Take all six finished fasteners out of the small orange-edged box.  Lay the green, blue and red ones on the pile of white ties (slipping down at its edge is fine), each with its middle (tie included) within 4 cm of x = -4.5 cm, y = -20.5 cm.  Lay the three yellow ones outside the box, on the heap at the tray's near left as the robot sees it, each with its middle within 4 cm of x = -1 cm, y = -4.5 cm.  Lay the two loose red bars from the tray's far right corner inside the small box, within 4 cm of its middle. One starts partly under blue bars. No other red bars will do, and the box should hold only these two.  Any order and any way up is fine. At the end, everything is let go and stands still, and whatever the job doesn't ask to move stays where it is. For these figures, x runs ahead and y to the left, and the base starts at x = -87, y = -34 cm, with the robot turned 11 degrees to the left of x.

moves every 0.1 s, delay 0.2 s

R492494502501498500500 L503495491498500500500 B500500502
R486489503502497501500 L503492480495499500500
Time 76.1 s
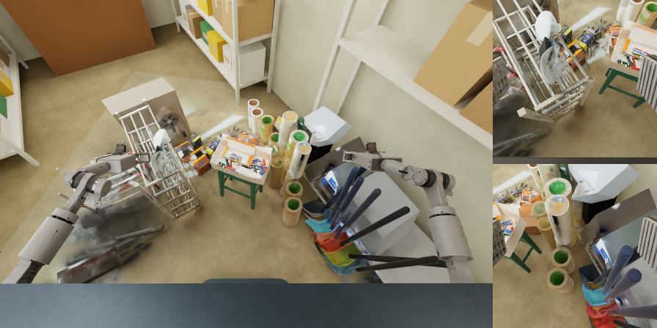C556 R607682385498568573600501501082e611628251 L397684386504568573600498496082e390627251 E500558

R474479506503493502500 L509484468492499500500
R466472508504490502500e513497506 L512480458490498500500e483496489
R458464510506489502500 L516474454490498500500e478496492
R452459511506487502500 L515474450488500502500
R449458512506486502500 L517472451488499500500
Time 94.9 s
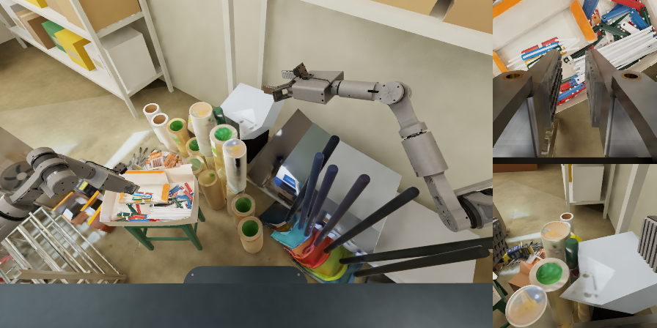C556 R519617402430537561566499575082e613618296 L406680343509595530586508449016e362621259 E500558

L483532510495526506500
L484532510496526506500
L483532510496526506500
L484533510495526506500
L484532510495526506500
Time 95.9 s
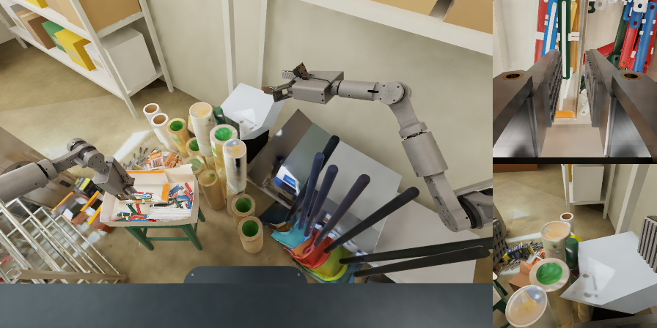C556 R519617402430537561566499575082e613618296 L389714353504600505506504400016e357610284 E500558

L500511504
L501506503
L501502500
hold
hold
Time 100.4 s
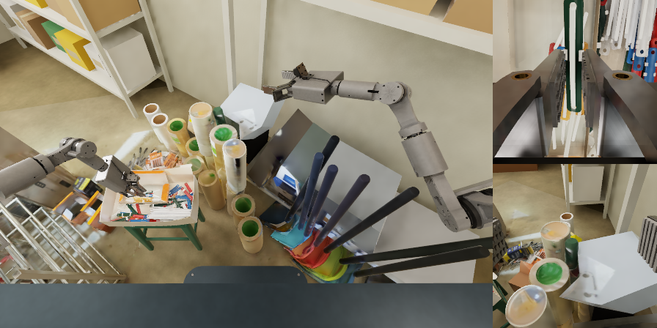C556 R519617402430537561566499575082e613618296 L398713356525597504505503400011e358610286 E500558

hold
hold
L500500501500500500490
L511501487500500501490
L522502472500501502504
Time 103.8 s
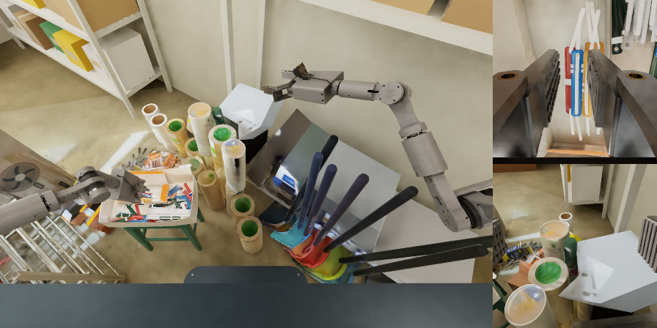C556 R519617402430537561566499575082e613618296 L398716355505595531492531405019e356615272 E500558

L502510507
L501505504
L501501502
hold
hold
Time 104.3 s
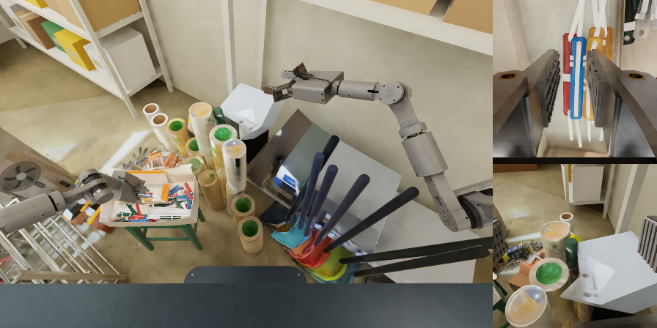C556 R519617402430537561566499575082e613618296 L397721358505595531493532405019e359616273 E500558

hold
L501502503
L503505506500499500500
L503506508
L503505508500498500500
L502504505
L502504502
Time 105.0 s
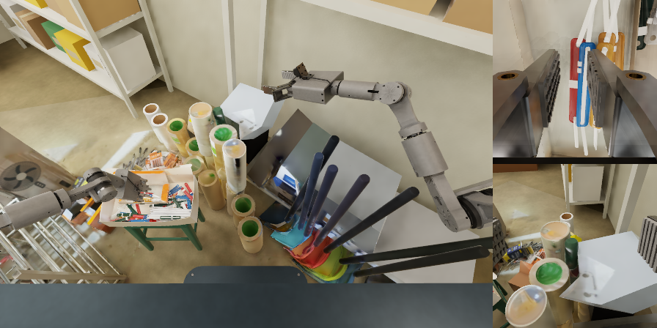C556 R519617402430537561566499575082e613618296 L398723361505595531494531405019e361616275 E500558

L500504501
L500503501
L500502501
hold
L500502500
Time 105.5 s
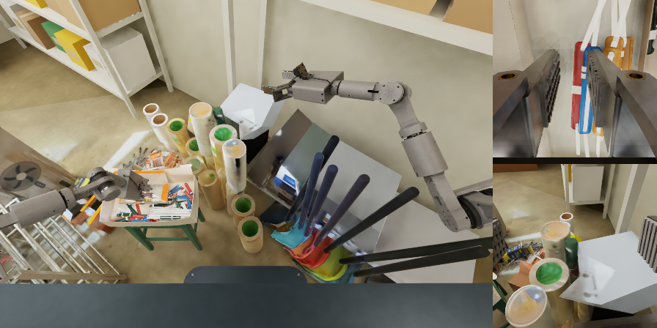C556 R519617402430537561566499575082e613618296 L399725362504595531495531405019e363617276 E500558

L500502502
L500501503
L501500502
L500498502
L500498502
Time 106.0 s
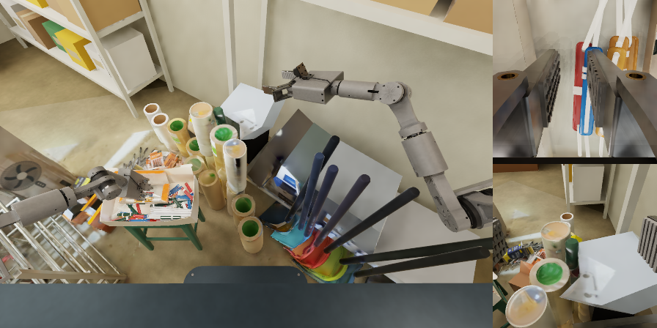C556 R519617402430537561566499575082e613618296 L399725363504595531495532405019e363617277 E500558

L500500503
L500501504
L501501504
L501501503
L500500503
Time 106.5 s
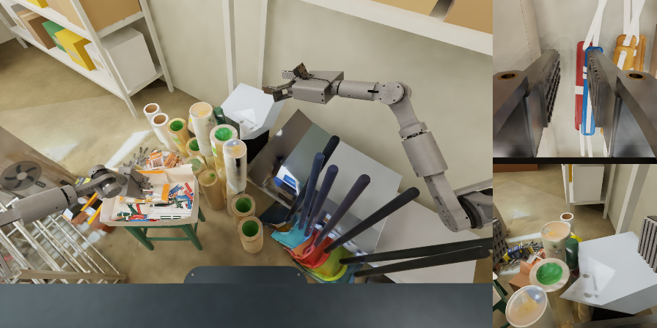C556 R519617402430537561566499575082e613618296 L399725364504595531495531405019e364617278 E500558

L501499503
L501498502
L501499501
L500500501
L500501501
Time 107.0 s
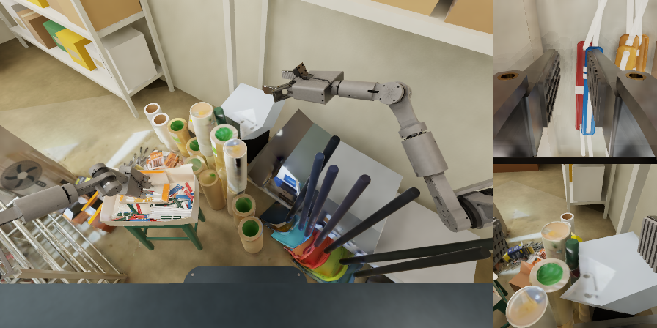C556 R519617402430537561566499575082e613618296 L399724365505595531495531405019e364617279 E500558

hold
L500500500
L500500500
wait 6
L500496501
L501492500
L508492495496501500500
L514494490491501500500
L520494489489502499500
L523493490489502499500
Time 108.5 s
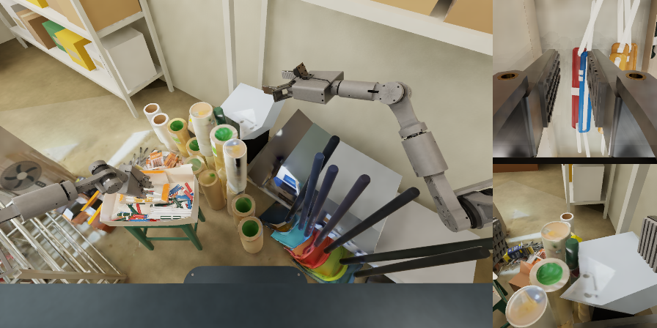C556 R519617402430537561566499575082e613618296 L401722363505596526495527404019e364616280 E500558

L515499498494501500500
L507505506
L501505504
L500502501
hold
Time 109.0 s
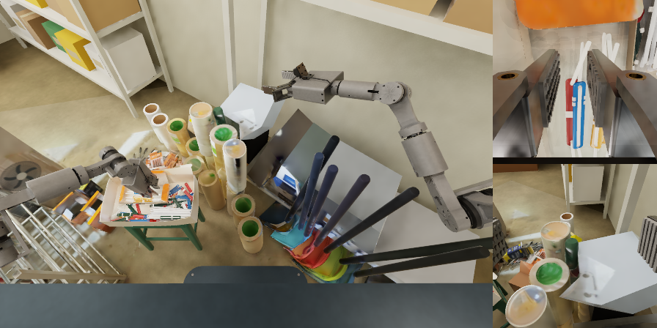C556 R519617402430537561566499575082e613618296 L407721361505599515494516401019e369615288 E500558

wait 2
L500502501
L501504501
L501505501500501500500
L501505501
L500504502
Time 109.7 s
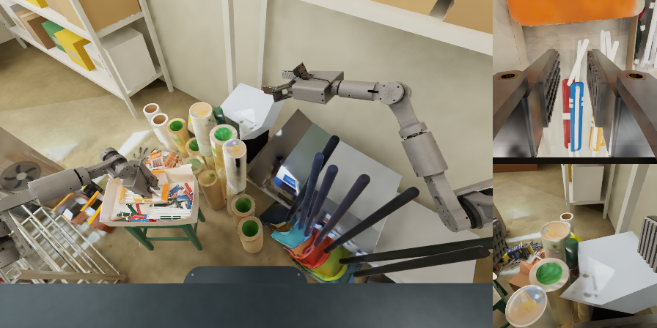C556 R519617402430537561566499575082e613618296 L407723361505599515494515401019e369615288 E500558

L501505501
L501505501500501500500
L501505501
L500503501
L500502501
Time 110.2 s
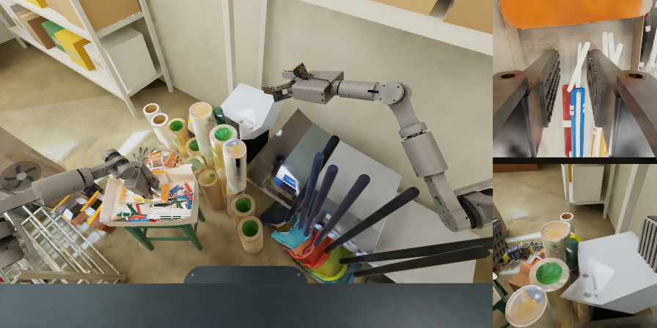C556 R519617402430537561566499575082e613618296 L407725361505599515492515401019e371615289 E500558

L500502501
L501502500
L501502500
L501502500
L500500500
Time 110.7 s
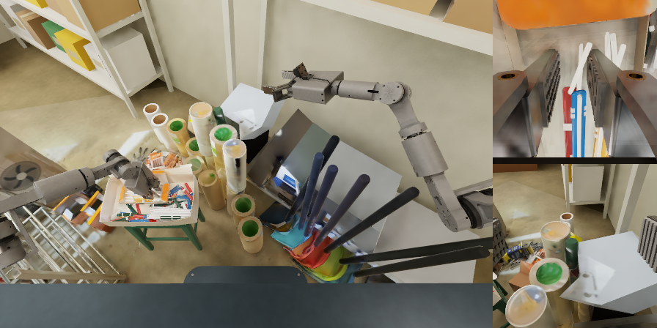C556 R519617402430537561566499575082e613618296 L407726362505599515492515401019e372615289 E500558

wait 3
L501501500500500500492
L501501500500500500492
L500500501500500500494
hold
hold
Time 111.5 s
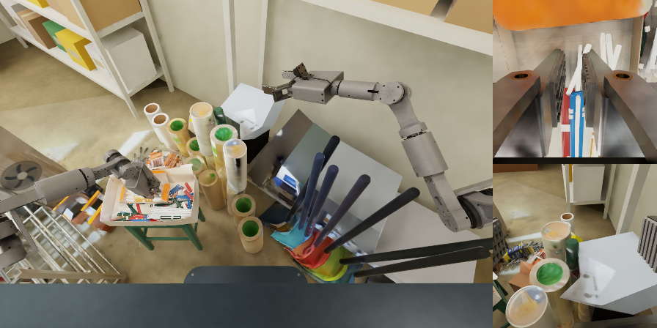C556 R519617402430537561566499575082e613618296 L407726361506599514492515401011e372615289 E500558

hold
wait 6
L500500500500500500489
L500500500500500500489
L501500500500500500494
L500499502
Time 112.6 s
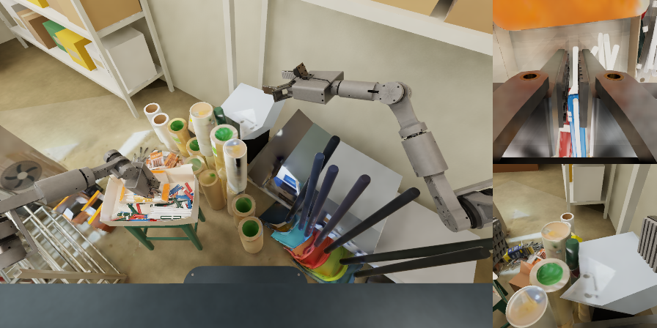C556 R519617402430537561566499575082e613618296 L408726361505599514492514401004e372615289 E500558

hold
hold
hold
hold
L500497499500500498498
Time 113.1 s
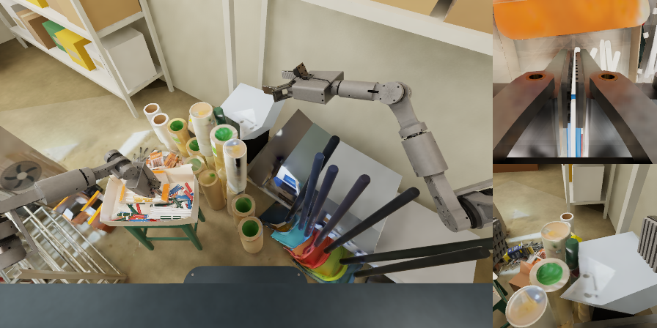C556 R519617402430537561566499575082e613618296 L408726361506599514492515401002e371615289 E500558

L500493498500500497498
L497485500500500490498
L495479499500500483498
L500478500500499486498
L507483498500499492498
L509479497
